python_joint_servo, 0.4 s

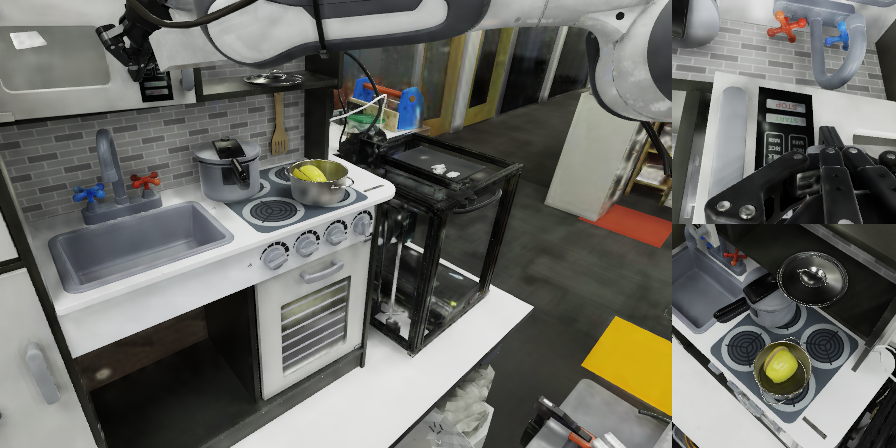R joints -9 24 46 -76 -41 135 34, 747 332 263, 72 13 -68, -18 98 0, 0. Camera 87 522 377, 65 -58 -49, -65 -76 4
arm.servo_j([-0.157, 0.418, 0.798, -1.328, -0.717, 2.349, 0.602])
arm.gripper.move(0.000)

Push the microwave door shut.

arm.servo_j([-0.102, 0.489, 0.770, -1.213, -0.755, 2.300, 0.593])
